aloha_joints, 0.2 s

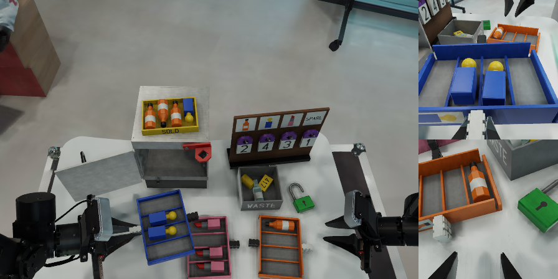R joints -33 116 41 -33 -54 -108, 235 -292 36, 23 79 -57, 93 -36 -12, 34. L joints -7 95 13 37 62 45, 226 125 110, 22 -92 -33, -97 -22 -2, 12. Camera -28 -5 780, 57 -3 -82, -4 -100 1
[-0.115, 1.666, 0.234, 0.652, 1.082, 0.789, 0.14, -0.577, 2.029, 0.712, -0.583, -0.940, -1.887, 0.38]

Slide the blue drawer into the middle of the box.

[-0.320, 1.497, 0.196, 0.838, 0.795, 0.412, 0.00, -0.625, 2.218, 0.793, -0.823, -1.006, -2.313, 0.37]
